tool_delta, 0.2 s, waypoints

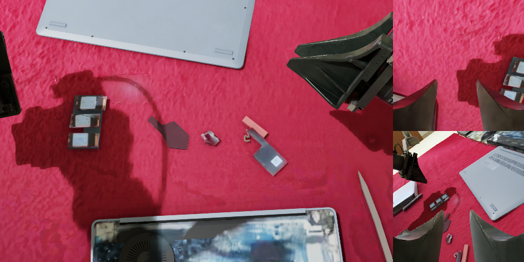R 118 565 306, -84 -14 52, 40 49 78, 32. L -284 627 278, -13 82 55, 98 1 21, 50. Camera 702, -2 94 35, 100 2 0

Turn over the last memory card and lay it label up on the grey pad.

R500500500500500500499 L506499496499502499499
